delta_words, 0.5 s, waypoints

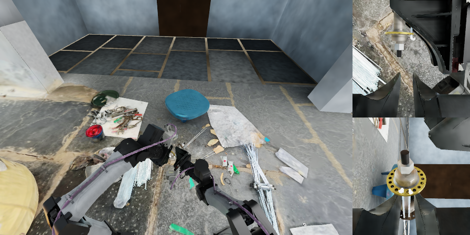R -1 657 405, -75 5 66, -2 -100 5, 17. L -56 622 334, 47 79 40, 74 -9 -67, 17. Camera 876, 0 71 70, 100 0 0

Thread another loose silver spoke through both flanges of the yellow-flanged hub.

R left 13 down 15 away 12 tipnear 6 tipright 5 close 17 L left 21 up 5 tipnear 1 ccw 7 tipleft 2 open 27
